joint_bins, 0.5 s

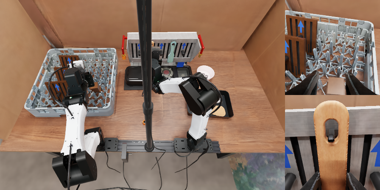R joints 37 104 55 45 36 5, 463 -27 255, 100 2 0, 2 -100 -4, 26. L joints 13 46 38 -17 0 0, 300 321 261, 88 20 -42, 22 -97 0, 30. Camera -196 12 880, 52 1 -86, 1 -100 -1

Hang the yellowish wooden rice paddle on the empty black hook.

125 136 130 137 125 127 0 128 128 128 128 128 128 85
